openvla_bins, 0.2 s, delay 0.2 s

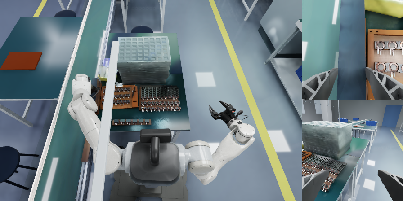R 417 31 1055, -37 -64 68, 92 -34 18, 82. L -467 -64 1300, -5 18 98, 99 -8 6, 45. Camera 1204, 2 -50 -86

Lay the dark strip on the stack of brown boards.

128 128 128 128 128 128 255 129 129 129 128 128 128 0
